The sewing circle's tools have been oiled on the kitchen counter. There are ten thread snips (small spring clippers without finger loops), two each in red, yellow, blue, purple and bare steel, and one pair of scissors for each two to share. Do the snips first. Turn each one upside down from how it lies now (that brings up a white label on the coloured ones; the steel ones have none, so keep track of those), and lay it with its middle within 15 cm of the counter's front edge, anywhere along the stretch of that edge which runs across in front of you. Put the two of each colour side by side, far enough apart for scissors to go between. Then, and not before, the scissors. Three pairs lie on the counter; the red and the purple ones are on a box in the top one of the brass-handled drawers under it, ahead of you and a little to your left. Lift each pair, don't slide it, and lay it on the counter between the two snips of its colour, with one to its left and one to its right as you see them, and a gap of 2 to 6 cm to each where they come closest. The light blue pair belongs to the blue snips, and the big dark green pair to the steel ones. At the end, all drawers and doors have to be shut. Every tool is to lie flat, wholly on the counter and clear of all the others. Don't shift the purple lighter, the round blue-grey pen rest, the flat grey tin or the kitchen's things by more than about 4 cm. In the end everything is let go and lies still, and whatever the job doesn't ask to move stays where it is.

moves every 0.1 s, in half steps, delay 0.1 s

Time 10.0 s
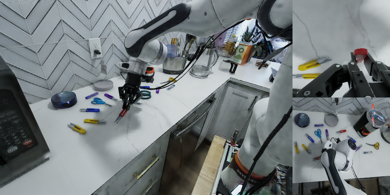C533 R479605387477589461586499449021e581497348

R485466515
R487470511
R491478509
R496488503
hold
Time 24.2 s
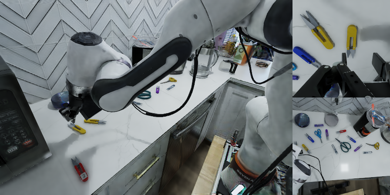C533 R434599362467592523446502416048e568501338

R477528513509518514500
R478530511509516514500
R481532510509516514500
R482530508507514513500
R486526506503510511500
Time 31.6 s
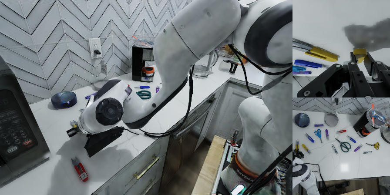C533 R432614365450572547432502426021e561505333

R560414507470494468490
R577414509467492464490
R592410511467492464490
R600410508469492465490
R603414503471492466490
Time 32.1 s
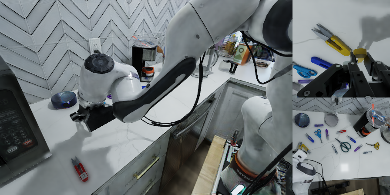C533 R442604369468589531432501427021e570500337

R604418501468492467490
R600422499468492467490
R597424502465492468490
R591428503465492468490
R590438505462492469490
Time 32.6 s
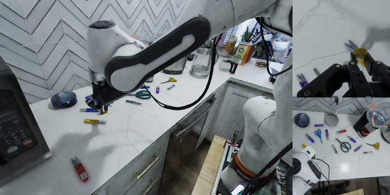C533 R463595372494599512431504428020e580496339

R590448505461492468490
R589456507458494468490
R588462506458494468490
R585466507458494468490
R580470507458494468490
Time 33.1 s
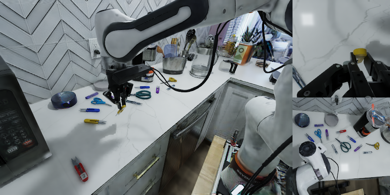C533 R484592375519598489431506428020e581496342

R576474507457494470490
R573476507457494470490
R572476509456496472490
R572476509456496472490
R571476511454496471490
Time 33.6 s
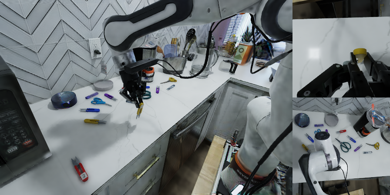C533 R503593378542585468431507428020e575499346

R571478511454498471490
R569484512455498474490
R566488513455498474490
R558496515453500473490
R551502516453500473490
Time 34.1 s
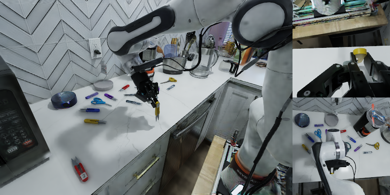C533 R519594381559565452432508427020e567504352

R525514518454502475490
R501524519458502477490
R472530523467500489490
R451534528478500499490
R435524533486500509490
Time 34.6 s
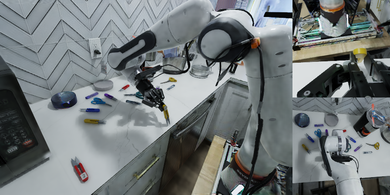C533 R525603386569542440432507427021e554516361

R426524540494500515490
R422526544499500522490
R420524548504500527490
R427520543512498536490
R433520537523498546490
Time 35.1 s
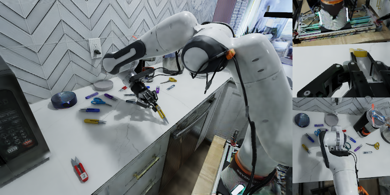C533 R517609393567546442432507427020e550522364

R443512526528498554490
R456500515533498556490
R471490503535498557490
R482484495536496556490
R491484491539498555490
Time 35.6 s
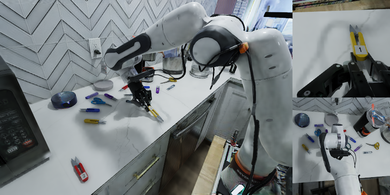C533 R508614400550576458432504427020e558513358

R495488488540498553490
R499490486540498553490
R500492487538498552490
R501494485536498551490
R503496486534498550490
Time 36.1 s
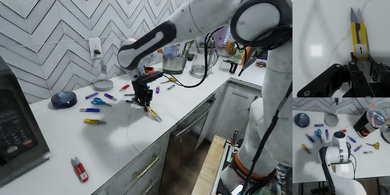C533 R506616401527594480432504427020e574500350

R505494482527498539490
R506494480520498531490
R502496483515498526490
R499496488513498523490
R498492490509498516490
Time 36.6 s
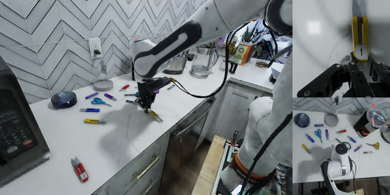C533 R506619401514599490431503427020e585495346

R497488489505498512490
R496484491503498511514
R493482492503498511514
R492482494502498508514
R492478494502498508507
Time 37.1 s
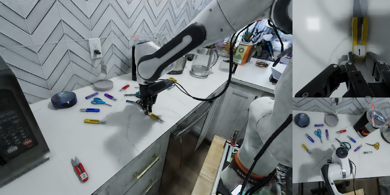C533 R507620400512599492431502427034e587495345

R494478494502498508500
R496482495502498505500
R499488497
R501496498
hold
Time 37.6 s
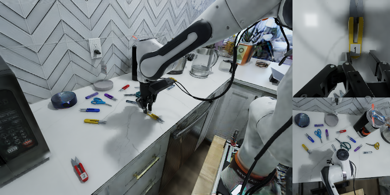C533 R506616399508599493432501427034e590494344

R499506502
R499506502
R498504504
R498504504
R498504504
R498504504
R498504504
R495502504
R495500504
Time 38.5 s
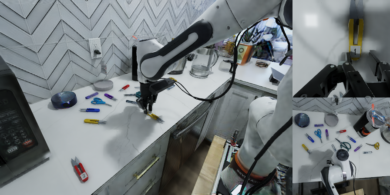C533 R507617399509599493432501427034e590494344

R495498504
R496498503
R496498503
hold
hold
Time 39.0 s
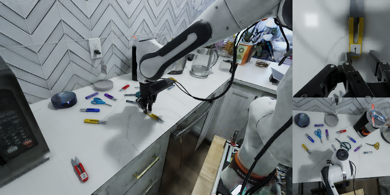C533 R506617400509599493432501427034e590494345

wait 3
R503482499
R503464499
R498448508504514505500
R496434516507528508500
R489434533512538511510
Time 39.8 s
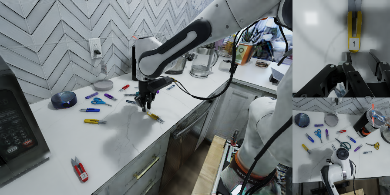C533 R503613402506600495428501430034e590494344

R483440548514544512510
R474454561514544512507
R463468569517542511500
R458478575518542509500
R451486578518542509500
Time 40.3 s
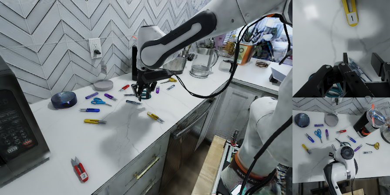C533 R499603413499600504412501452044e591494345

R448492581517542507500
R446494584518542505500
R447496587518542505500
R444496588520540504500
R445498591520540504500
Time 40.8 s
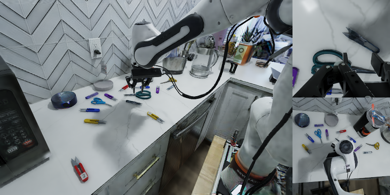C533 R489601429497599517402501478044e582497348

R443498590521542502500
R445500591520542501500
R444500592520542501500
R445502595521542500500
R448502597522544498500
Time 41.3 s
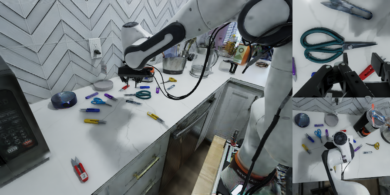C533 R480601442500596528400500501044e571502352

R450504593521544495500
R452502585520542492500
R463500564515532492500
R465498556514528491500
R472494548513526493500
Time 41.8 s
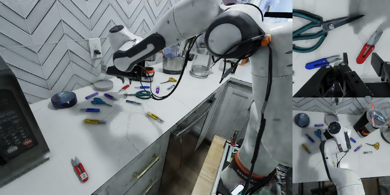C533 R472604455508593536403499524044e558512357

R475490546513524493500
R480490542511520492500
R485490533508516493500
R489492526508518493500
R490492522510520494500
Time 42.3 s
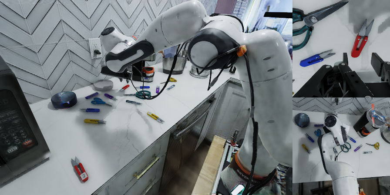C533 R468604462515591540406500534044e550519360

R491494520510520494500
R491494518511520492500
R491494518511522492500
R492492514511516492500
R494488511508510493500
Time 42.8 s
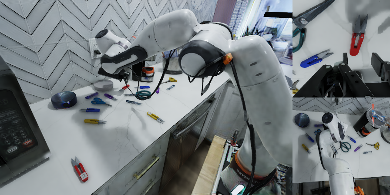C533 R467606464521589542411500545044e546525362

R499486506506506494500
R503482504505504496500
R505480503504504497500
R506480501
R505484498
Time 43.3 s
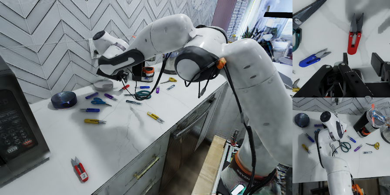C533 R466605466523587543412500547044e544528362

R502492496
R502498496
hold
hold
hold
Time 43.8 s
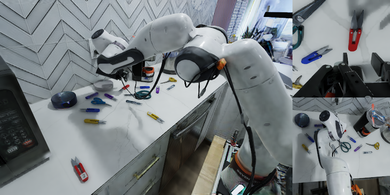C533 R467604465524587543412501548044e543528361

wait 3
R501524498513500493500
R499542497524500485500
R497542496525500486500
R491548495527498487500
R490542502526498489500
R492534507525498491500
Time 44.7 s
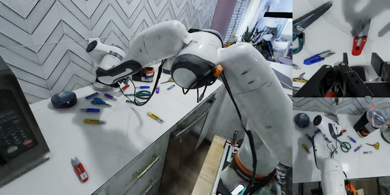C533 R467611464533577554413503549044e540532357

R493530510523498492500
R493520510516496495500
R491516509515496497500
R491514509515496497500
R492516507515496497500
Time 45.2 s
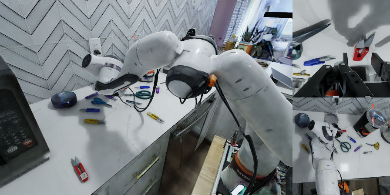C533 R467615464538569562414502550044e536536354

R490514506513496498500
R491514504507496499500
R492510507504496500500
R492506507
R491502509
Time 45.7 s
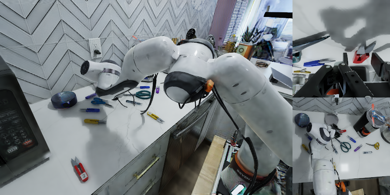C533 R467617464540565565414502551044e534538353

R491502509501494503500
R490502506501494503500
R490504506501494503500
R493506505
R496506503499498502460
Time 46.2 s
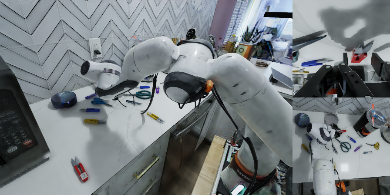C533 R466617465538565566413501549044e534539353

R499506502500498500460
R502504501500500500460
R502502501500500500469
R503502499500500500479
R503502499500500500480
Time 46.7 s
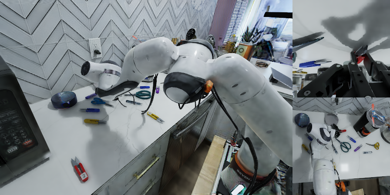C533 R466618465538565567413501548020e534539353

R501502498500500500480
R502502496500500500480
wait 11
R502476496496500503490
R502450496
R500436487482492508490
R502424476469484515490
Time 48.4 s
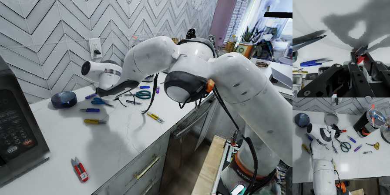C533 R466614464536566566412500548020e538533353

R504426454457476518490
R511432438450472521490
R514440419448472520490
R516446406449472518490
R513458421458476514490
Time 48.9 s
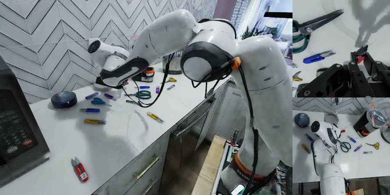C533 R467606455521583552407501537020e547520352

R514460419461478513490
R512462418461476513490
R511466429465478511490
R513462425463478510490
R513460421462478511490
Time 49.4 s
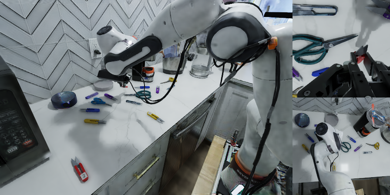C533 R469601437509594532403501524020e560508351

R513462430466480509490
R517460425462478507490
R519460417460478506490
R518464428464480503490
R517466425462478503490
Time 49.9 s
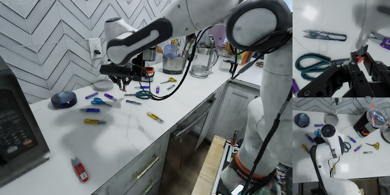C533 R471598424503599514401501515020e567503350

R517470418460478503490
R513474430464480503490
R514476428464478503490
R513478421460476503490
R512478431464480503490
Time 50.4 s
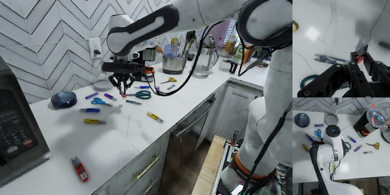C533 R474598408502600493400502503020e571501349

R509478428462480503490
R510478422461478502490
R508476430463480501490
R507476427462478503490
R507476424461478502490
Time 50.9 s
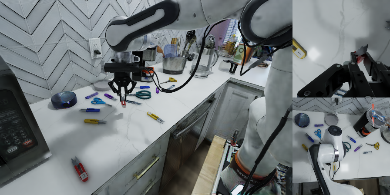C533 R476598392506596472400504493020e572500349

R504476434463480501490
R503478431462480500490
R501480426460478499490
R495482436463480501490
R495484434462480498490
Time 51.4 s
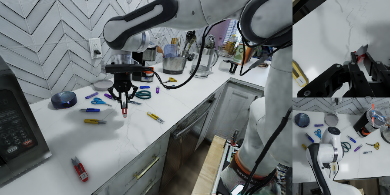C533 R480598375512588453402504481020e571501349

R492484430461478497490
R490482438462480498490
R487484436461480497490
R486484433459480496490
R485482442463482496490
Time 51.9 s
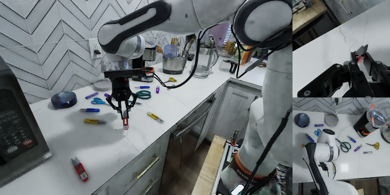C533 R483598359523575438405504470020e567503349

R485486440462480495490
R485490435460480494490
R483490443462482495490
R480496444457480491490
R479500441454476489490
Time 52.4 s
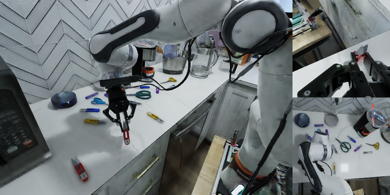C533 R486601342537558427409505458020e558510351

R473508456448476486490
R468518471448474483490
R458532507460482490490
R449542536472490497490
R444536558482496504490
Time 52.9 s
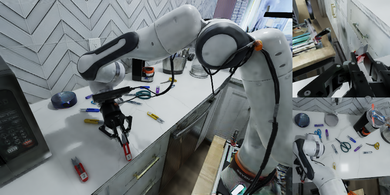C533 R486608335550538423415506448020e548520355

R441528568489498508490
R437532575500498513490
R438534573505498516490
R448528563506496514490
R455524555518492521490
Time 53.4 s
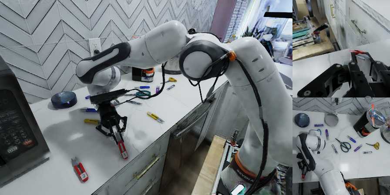C533 R479612342549538422414504448020e543528359

R458522548531488528490
R461520543540484535490
R466512534545482540490
R472502526546480541490
R481498524546480541490
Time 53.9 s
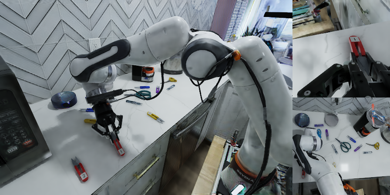C533 R474616346547561436418504443020e545524354

R485498524545482542490
R487502525543482543490
R489504526543482543490
R491504525541482542490
R492502523541482542490
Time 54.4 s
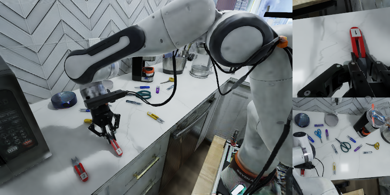C533 R471616346536585461424503435020e555511345

R493498521541484542490
R493498521539484541490
R493498521539486541490
R495502522530490532490
R498506521523494526490
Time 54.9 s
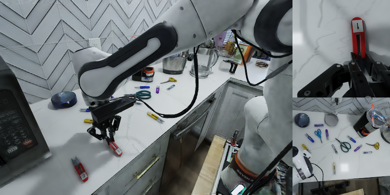C533 R469617346514598488431501428019e568501338

R497508523514496516490
R497506523509498509490
R493502521506500506490
R490498522505500503515
R489496521504502502515
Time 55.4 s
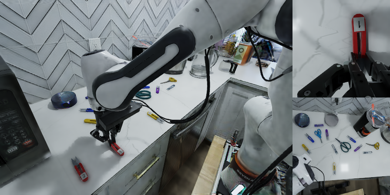C533 R470618347510599491432500427019e572499337

R487496520504502502515
R486494518504502502507
R484492512
R487492507
R488494501
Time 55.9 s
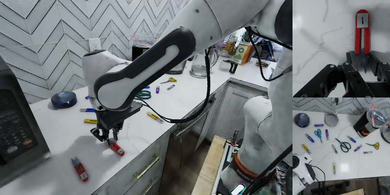C533 R470618349509599493432501427034e572499337

R491496500
R494500499
hold
hold
hold
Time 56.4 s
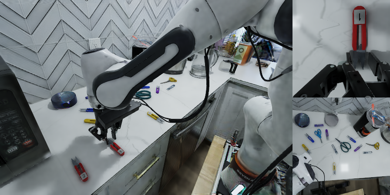C533 R468617349508599493432501427034e572499337

hold
hold
R504498500
R504496500
R504496500
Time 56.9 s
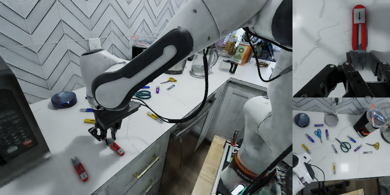C533 R468618349509599493432501427034e571499337

R503496499
R503498499
hold
hold
R503482499
R503466499
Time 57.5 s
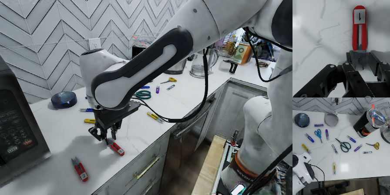C533 R468617349510599493432502427034e572499337

R499446515503498506500
R495430531510496512500
R494434554512496516509
R494444567512496516509
R492462579510496515507
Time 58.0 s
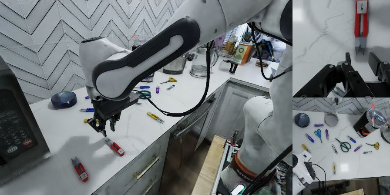C533 R466607356504600499433502426044e575498338

R486478586509496516500
R480486589511494517500
R477490590511492517500
R477490590511490517500
R475492589510490519500
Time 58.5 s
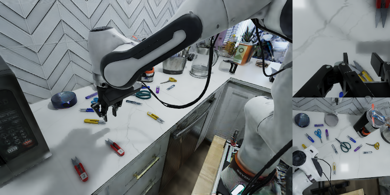C533 R464603372497600506432503427044e577497340

R474492591510490519500
R472496591511488517500
R472500591511488517500
R471502593511488517500
R468504594512490516500
